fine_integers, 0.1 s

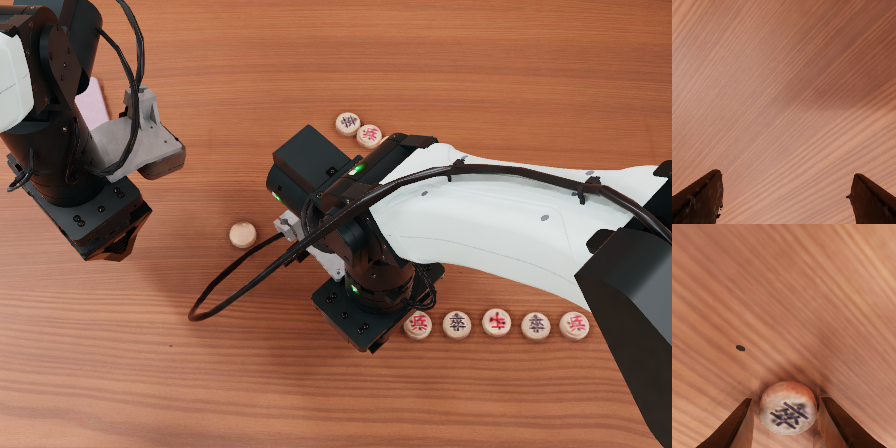R 233 -13 16, 0 -2 -100, 70 -71 1, 33. L 297 239 82, -2 0 -100, -72 -69 1, 57. Camera -7 20 707, 44 1 -90, 1 -100 0
23337,-1287,1573,28932,11839,-175,3336,29684,23916,8200,28827,-12371,-308,5735

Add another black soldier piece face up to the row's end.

23333,-1290,1560,28930,11838,-180,3780,28052,26776,8423,29470,-10920,-80,5826
